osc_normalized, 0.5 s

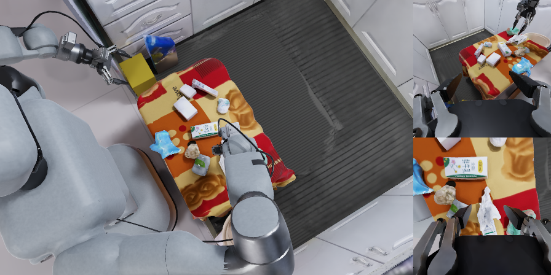R 427 -86 623, 5 17 -98, 95 -31 0, 73. L 252 330 728, 65 -43 -62, -55 -83 0, 100. Camera 269 -211 1700, 10 18 -98, 87 -50 0

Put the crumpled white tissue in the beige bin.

[-0.002, 0.003, -0.392, 0.005, -0.002, -0.011, -0.44, 0.000, 0.000, 0.000, 0.000, 0.000, 0.000, -1.00]
